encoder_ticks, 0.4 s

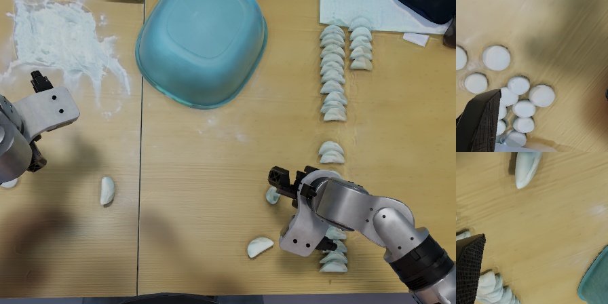R joints -23 -81 20 -27 -28 -31 63, 225 -178 94, 28 15 -95, 28 93 23, 67. L joints -85 71 -74 -10 -24 76 -68, 272 205 111, 0 -2 -100, -86 -51 1, 56. Camera 135 4 865, 17 -10 -98, 0 -99 10
1791,1127,2279,1736,1724,1699,2760,67,1080,2853,1212,1935,1773,2908,1275,56

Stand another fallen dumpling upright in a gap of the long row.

1620,1442,2407,1741,1927,2164,2963,68,1080,2853,1212,1935,1773,2908,1275,57
